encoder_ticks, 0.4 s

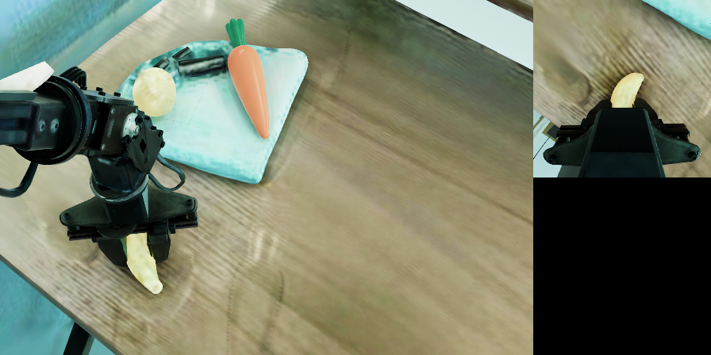R joints 22 14 36 1 39 -26, 253 98 17, 2 0 -100, 73 -68 2, 22. Camera 54 -207 595, 44 38 -81, 65 -76 0
2295,2207,2452,2059,2496,1748,22

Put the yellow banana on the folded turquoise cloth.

2289,2219,2268,2055,2678,1661,0
